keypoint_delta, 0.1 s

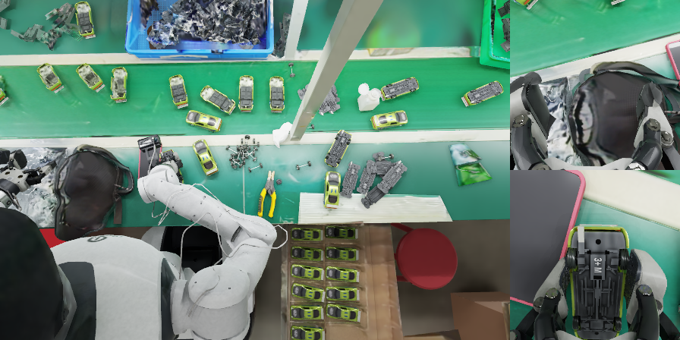R -315 1057 198, -17 87 47, 94 0 33, 58. L -664 885 172, 21 58 79, 97 -2 -24, 88. Camera 1092, 0 99 15, 100 0 0

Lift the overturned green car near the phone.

R499499499539500515462500488 L523501507501493498522508495
